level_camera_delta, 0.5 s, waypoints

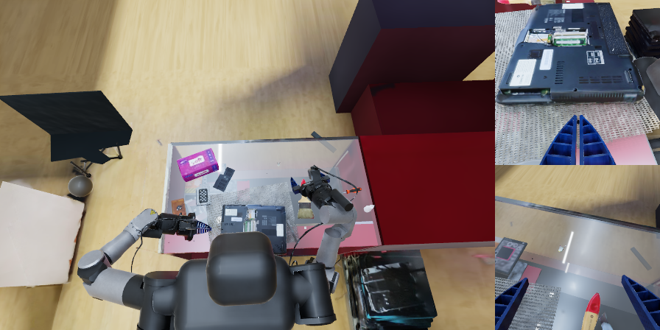R 243 1114 408, -28 59 76, 94 1 34, 102. L -192 1231 192, 86 50 -5, -4 -2 -100, 3. Camera 1287, -1 92 38, 100 1 0

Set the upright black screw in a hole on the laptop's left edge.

L513503503500503484497
